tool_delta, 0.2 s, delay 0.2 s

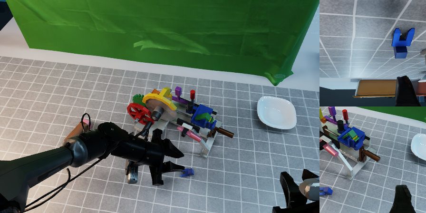R 251 417 133, -1 50 86, 99 -10 7, 31. L 49 595 237, 78 63 4, -1 -5 100, 29. Camera 661, 0 82 58, 100 0 0

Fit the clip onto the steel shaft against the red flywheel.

R492495503502497500499 L507491504504501497501
